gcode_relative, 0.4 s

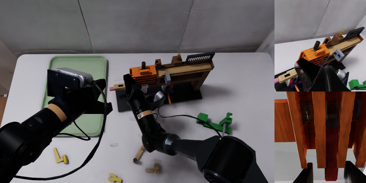R 411 39 199, 93 37 0, -1 1 -100, 32. L 305 97 387, 73 -54 -42, -42 -84 35, 0. Camera 67 12 864, 41 -1 -91, -1 -100 0

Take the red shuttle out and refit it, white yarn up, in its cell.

T1 G91 G1 X-55.0 Y33.0 Z26.9 A-4.4 B0.8 C15.8 S33.5
